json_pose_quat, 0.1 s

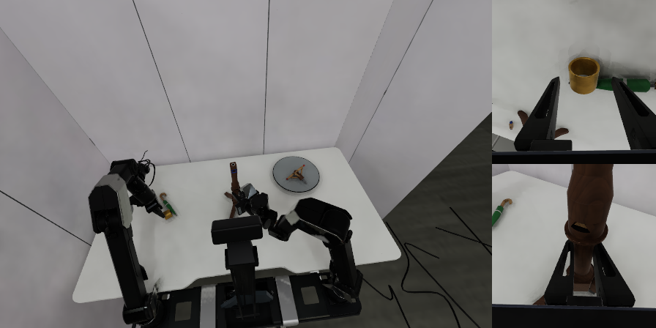R 340 1 119, 82 55 -17, 55 -83 0, 22. L 334 325 48, -14 -25 -96, 85 47 -25, 57. Camera -122 -13 809, 66 -4 -75, -10 -99 -3
{"right": {"position": [0.340, 0.001, 0.119], "rotation": [0.187, -0.734, -0.221, -0.615], "gripper": 0.022}, "left": {"position": [0.334, 0.325, 0.048], "rotation": [0.003, 0.496, 0.856, -0.145], "gripper": 0.057}}

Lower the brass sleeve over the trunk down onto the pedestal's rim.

{"right": {"gripper": 0.000}, "left": {"position": [0.332, 0.320, 0.037], "rotation": [0.007, 0.496, 0.855, -0.152], "gripper": 0.058}}
